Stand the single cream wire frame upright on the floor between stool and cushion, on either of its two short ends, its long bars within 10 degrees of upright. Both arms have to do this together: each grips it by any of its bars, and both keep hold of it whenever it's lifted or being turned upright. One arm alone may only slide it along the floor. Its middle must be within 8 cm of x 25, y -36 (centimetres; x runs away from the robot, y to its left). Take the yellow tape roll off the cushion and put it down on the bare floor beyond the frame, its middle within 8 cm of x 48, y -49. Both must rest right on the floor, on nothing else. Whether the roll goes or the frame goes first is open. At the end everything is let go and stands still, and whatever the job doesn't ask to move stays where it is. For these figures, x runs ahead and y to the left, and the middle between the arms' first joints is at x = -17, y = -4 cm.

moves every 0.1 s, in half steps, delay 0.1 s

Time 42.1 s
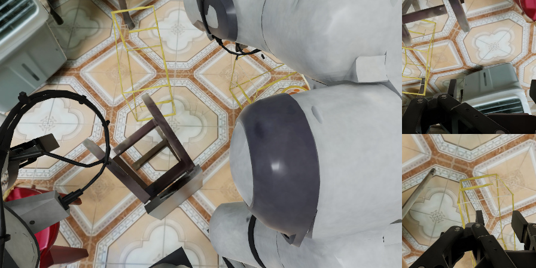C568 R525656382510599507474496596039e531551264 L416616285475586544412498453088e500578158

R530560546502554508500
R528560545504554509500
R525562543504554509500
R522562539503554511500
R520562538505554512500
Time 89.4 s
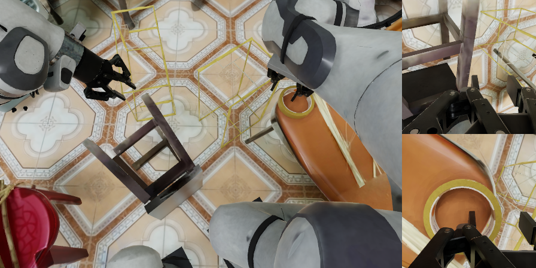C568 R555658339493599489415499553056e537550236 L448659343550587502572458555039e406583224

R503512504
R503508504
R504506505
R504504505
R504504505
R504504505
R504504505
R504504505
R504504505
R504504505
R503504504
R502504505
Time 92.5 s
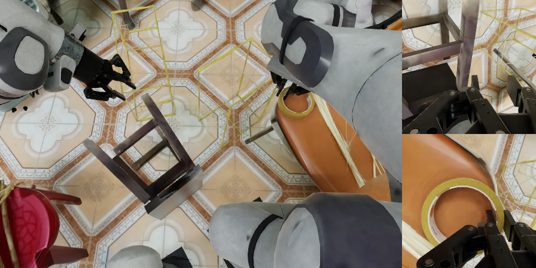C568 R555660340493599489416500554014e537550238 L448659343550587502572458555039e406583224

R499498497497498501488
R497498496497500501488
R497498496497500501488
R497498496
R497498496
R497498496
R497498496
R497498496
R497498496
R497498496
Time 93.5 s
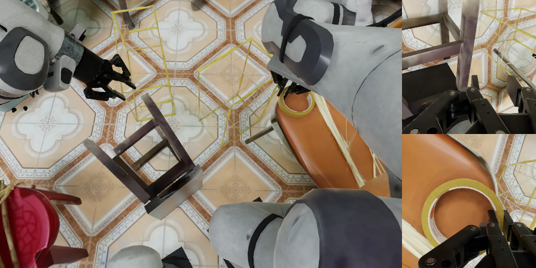C568 R555660340493599488415500553011e537550238 L448659343550587502572458555039e406583224

R497498496
hold
hold
hold
R497482501
R495464502
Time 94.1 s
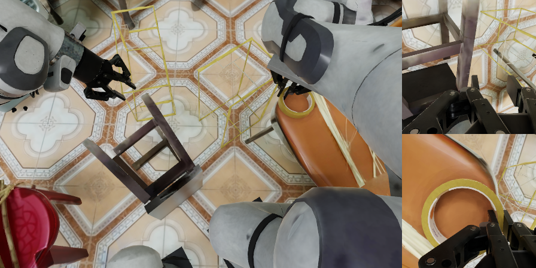C568 R555659340493599487415500553011e537550238 L448659343550587502572458555039e406583224

R473436517
R452414531503498499490
R432420543504496500490
R419432550
R413450553503500504490
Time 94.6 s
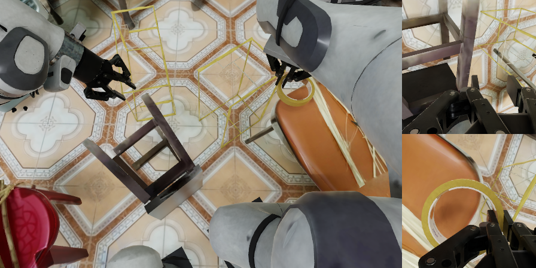C568 R550649344495599487413502549011e537550239 L448659343550587502572458555039e406583224

R431470540
R433482546500500504490
R431490554499500506490
R421490562499500506490
R433492553
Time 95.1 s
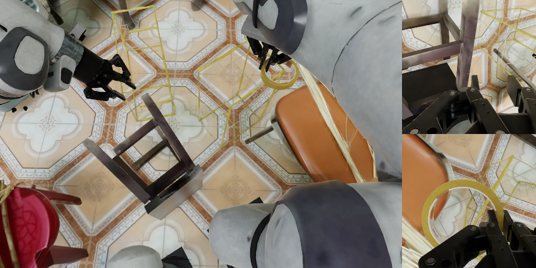C568 R537643353496599488410502544011e536550244 L448659343550587502572458555039e406583224

R433494557499500506490
R431496561499500506490
R423494568499498506490
R434496556
R434500560499500506490
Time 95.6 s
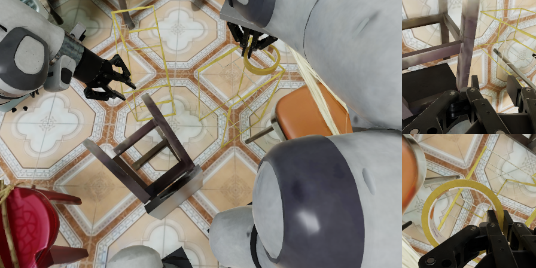C568 R528642363497599488408502540011e534549253 L448659343550587502572458555039e406583224

R432504564499500506490
R427506570499498506490
R438504557
R438510562499500506490
R437514566499498506490
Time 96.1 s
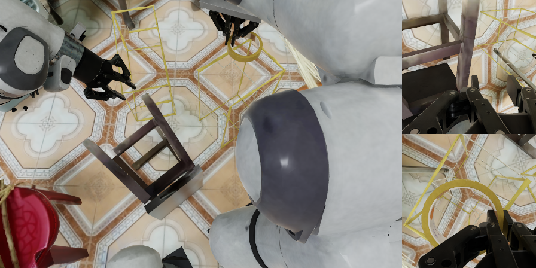C568 R517644373498599487406502534011e532551265 L448659343550587502572458555039e406583224

R434516573499496506490
R443512560499498506490
R444520563499498506490
R446526567499496506490
R443532574499494506490
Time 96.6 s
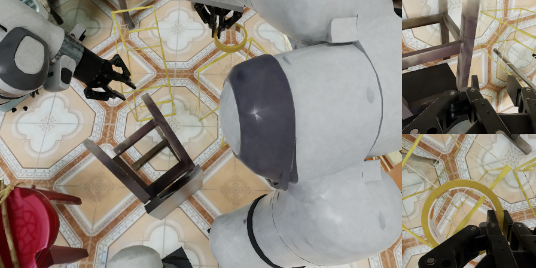C568 R508648384499599487404503529011e529554277 L448659343550587502572458555039e406583224

R454524561499496506490
R457534563501494507490
R461542565502492505490
R460548571502490505490
R467538562502492505490
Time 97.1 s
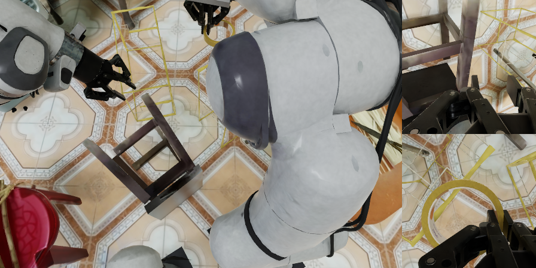C568 R501656394499599485403502523011e526561290 L448659343550587502572458555039e406583223

R471548564504492505490
R475556564504490505490
R476566566504490505490
R482552556505492503490
R486558556505492503490
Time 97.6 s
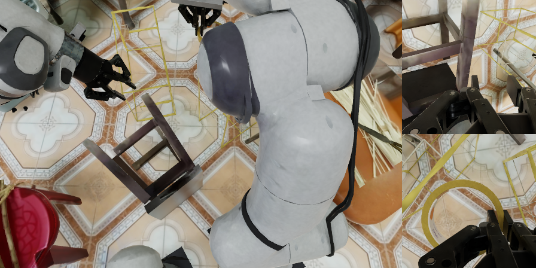C568 R497667402498599484402501518011e524568300 L448659343550587502572458555039e406583223

R490564553506492501490
R491572554506492501490
R493558546506494501490
R497564544506494501490
R500568543506494501490
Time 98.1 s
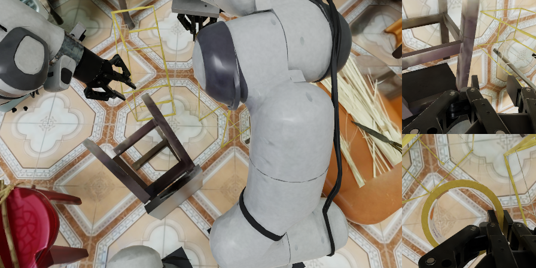C568 R495680408499599483401501514011e522576308 L448659343550587502572458555039e406583223

R502576544506494501490e487546536
R502560539506494501490e489538528
R504566539506496501490
R505570537508498502490
R506578535508498502490
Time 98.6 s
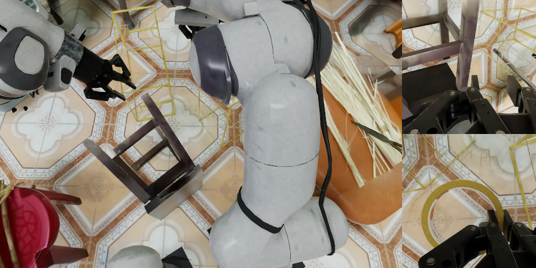C568 R495694412500599483401501510011e520584314 L448659343550587502572458555039e406583223

R506562531508498502490
R507566529506500501490
R509570530506500501490
R511578531506500501490
R510562528508500502490
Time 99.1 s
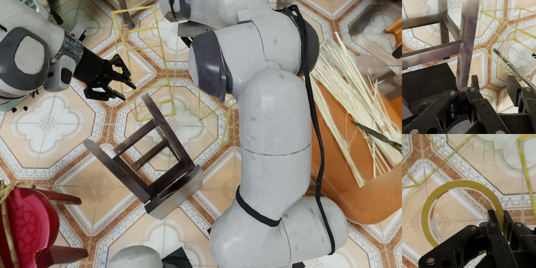C568 R496709414500599483400501509011e520591319 L448659343550587502572458555039e406583223

R511568526508500502490
R511572526507500504490
R514580525505500503490
R512562524505502503490
R512568524505502503490
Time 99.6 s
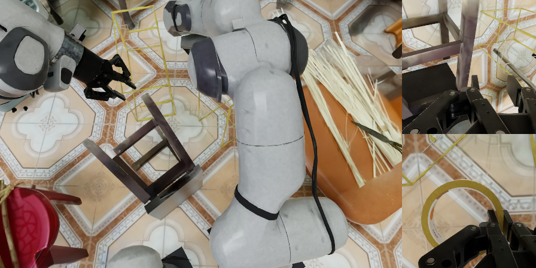C568 R497724414500599483400502508011e519600323 L448659343550587502572458555039e406583223

R512572524507502504490
R515580524507502504490
R513564523507502504490
R513568523507502504490
R510572524507502504490
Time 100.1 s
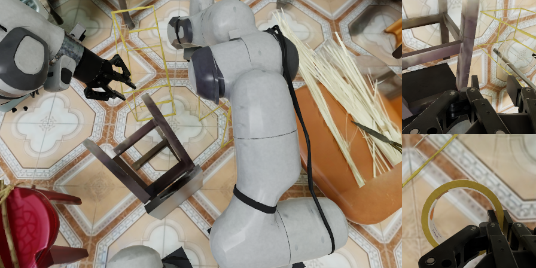C568 R499738414500599483400502508011e519610327 L448659343550587502572458555039e406583223

R510574524507502504490
R510574524507502504490
R510566524507502504490
R509556525507502504490
R507538524507502504490
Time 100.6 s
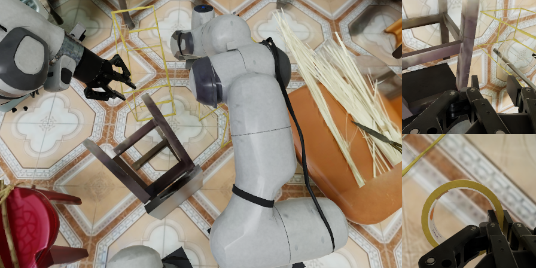C568 R500753414500599483400502508011e519620329 L448659343550587502572458555039e406583223

R507528524507502504490
R507522524507502504490
R507518524507502504490
R506516523507502504490
R507516522507502504490
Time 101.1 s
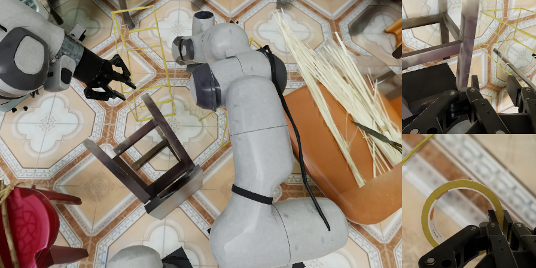C568 R500759414500599483400502508011e519626329 L448659343550587502572458555039e406583223

R507510522507502504490
R507510522507502504490
R507512522507502504490
R507508522507504504490
R505504521507504504490
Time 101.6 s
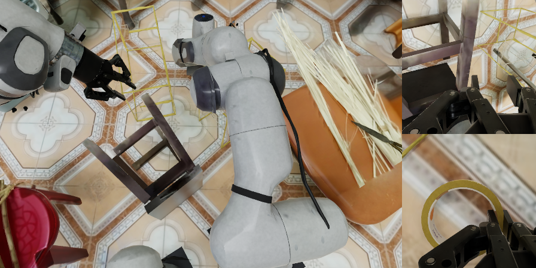C568 R500762414500599483400502508011e519629329 L448659343550587502572458555039e406583223

R505500521507504504490
R505498521507504504490
R505496521507504504490
R506496519507504504490
R506496519507502504490
R506496519507502504490
R506496519505502503490
R506496519505504503490
R507496517505504503490
R507496517505504503490
R506496514505504503490
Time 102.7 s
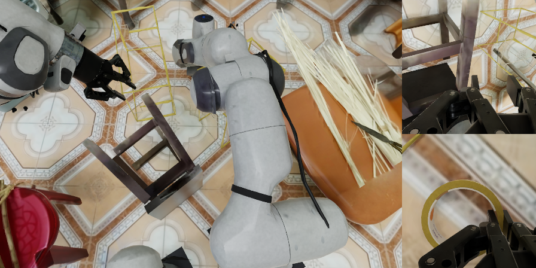C568 R500763415500599484400501508011e519630329 L448659343550587502572458555039e406583223

R505496516505504503490
R505496516505504503490
R505496516505504503490
R505496516505504503490
R505496516505504503490
R506498514505504503490
R504498509
R500500504
hold
R496500500
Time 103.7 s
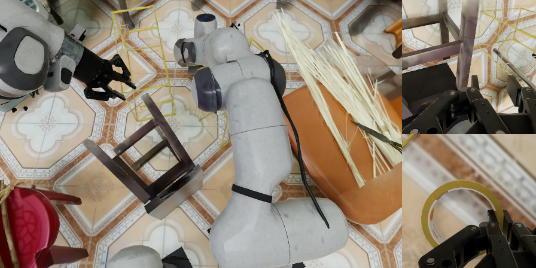C568 R502762417500599486400501509011e520630330 L448659343550587502572458555039e406583223

R496500500
R496500500
R496500500501500503528
R496500500501500503528
R496500500501500503528
R496500498501500503519
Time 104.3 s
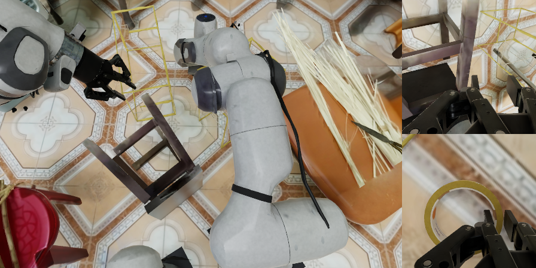C568 R502762417500599486400501509027e520630330 L448659343550587502572458555039e406583223

R496500498499500502506
R495500497
R495500497
R495500497
R495500497
R495500497
R495500497
R495500497
R495500497
R496500498
R497486496
R497470496
